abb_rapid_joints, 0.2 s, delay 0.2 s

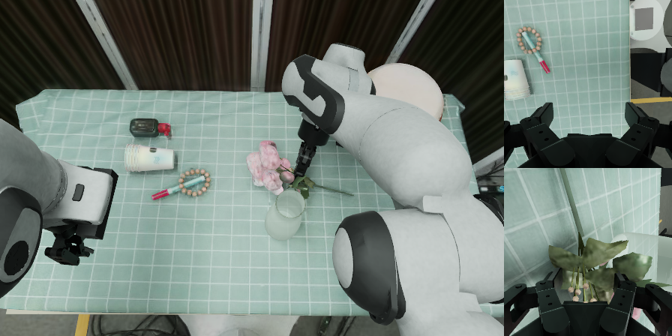R joints 4 49 3 -83 14 92 61, 534 -124 42, -64 21 -74, -71 18 68, 58. L joints 0 -40 0 -154 -1 113 46, 327 248 295, -3 -1 -100, -100 1 3, 85. Camera 227 -22 896, 35 2 -94, 8 -100 1
T_ROB_R: MoveAbsJ [3.8,49.4,2.8,-82.8,14.0,92.2,61.2], vmax, fine, tool0;
T_ROB_R: g_MoveTo 58.2;
T_ROB_L: MoveAbsJ [0.0,-39.6,-0.2,-153.9,-0.8,112.7,45.8], vmax, fine, tool0;
T_ROB_L: g_MoveTo 85.0;

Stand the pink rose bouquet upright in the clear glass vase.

T_ROB_R: MoveAbsJ [3.4,47.2,3.0,-86.6,15.6,94.9,59.7], vmax, fine, tool0;
T_ROB_R: g_MoveTo 58.0;
